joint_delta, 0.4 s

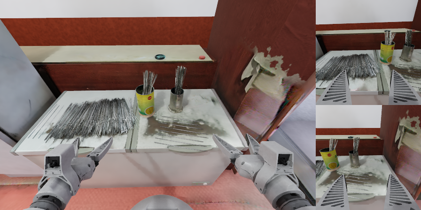R joints -128 3 9 -163 6 -16 6, 352 -259 285, 93 1 -36, 1 -100 0, 119. L joints 129 -5 -9 -163 -5 17 -5, 343 279 273, 92 5 -39, 4 -100 -3, 119. Base. Camera 61 25 715, 74 1 -67, 1 -100 0

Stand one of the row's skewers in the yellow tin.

B509482504
